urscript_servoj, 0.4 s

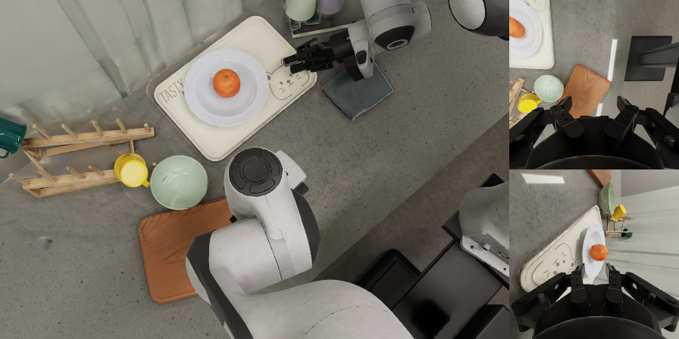R joints -14 48 -1 -118 103 119 61, 579 -231 110, 52 74 -43, 24 35 91, 41. L joints -26 -15 6 -162 3 147 23, 340 132 289, 0 0 -100, -100 1 0, 85. Camera 221 244 1208, 20 -19 -96, -69 -72 0
servoj([-0.2403, 0.8338, -0.0228, -2.0559, 1.7982, 2.0689, 1.0613]) # right
rq_move(132) # right
servoj([-0.4466, -0.2634, 0.1108, -2.8318, 0.0583, 2.5637, 0.4013]) # left
rq_move(0) # left

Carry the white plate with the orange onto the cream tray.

halt
